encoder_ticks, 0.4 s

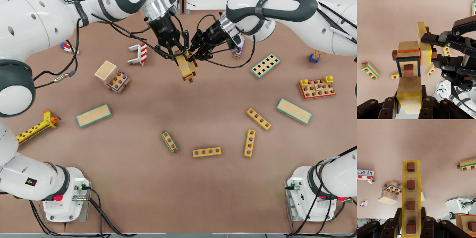R joints 14 20 23 -106 52 129 78, 476 -12 265, -21 72 -66, -97 -26 4, 32. L joints -20 22 -21 -91 -31 105 -40, 421 21 316, -43 -45 -78, 27 -89 37, 32. Camera -89 23 1038, 35 1 -94, 0 -100 -1
2203,2276,2306,844,2637,3516,2940,32,1823,2297,1811,1016,1697,3241,1596,32

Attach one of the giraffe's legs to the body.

2211,2291,2309,852,2648,3503,2940,0,1814,2324,1799,1053,1670,3260,1601,0
